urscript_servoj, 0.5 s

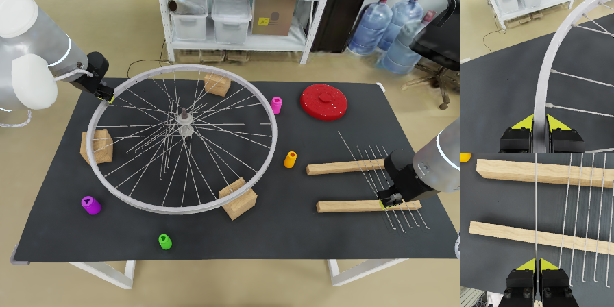R joints -62 -9 59 136 -67 31 34, 420 -413 97, 5 2 -100, 19 -98 -1, 4. L joints 3 -45 15 73 31 50 22, 797 388 84, 32 -13 -94, -39 -92 0, 14. Camera 150 15 722, 56 -4 -83, -1 -100 4
servoj([-1.0829, -0.1642, 1.0316, 2.3673, -1.1615, 0.5350, 0.5891]) # right
rq_move(243) # right
servoj([0.0566, -0.7791, 0.2650, 1.2731, 0.5399, 0.8654, 0.3877]) # left
rq_move(213) # left

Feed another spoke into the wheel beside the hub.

servoj([-0.8635, -0.4018, 1.0888, 2.1254, -1.0124, 0.2199, 0.2731]) # right
rq_move(255) # right
rq_move(255) # left
